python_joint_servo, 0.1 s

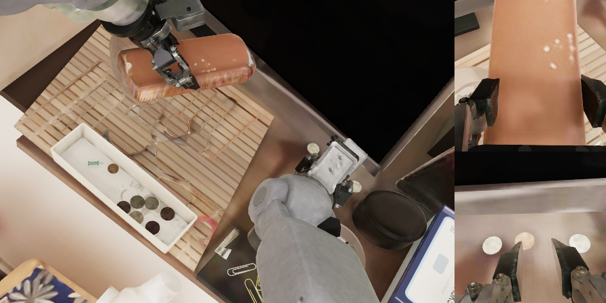R joints -155 -85 76 41 144 1 29, 849 -111 23, 80 -8 -60, -10 -100 0, 30. L joints 135 68 -72 -54 -112 26 18, 771 161 123, 49 -34 -80, -56 -83 0, 62. Camera 225 -63 820, 55 12 -83, 52 -82 23
right.servo_j([-2.709, -1.485, 1.318, 0.707, 2.506, 0.013, 0.510])
right.gripper.move(0.030)
left.servo_j([2.364, 1.185, -1.259, -0.939, -1.947, 0.445, 0.323])
left.gripper.move(0.062)

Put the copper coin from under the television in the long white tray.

right.servo_j([-2.754, -1.538, 1.322, 0.598, 2.509, -0.021, 0.487])
left.gripper.move(0.053)
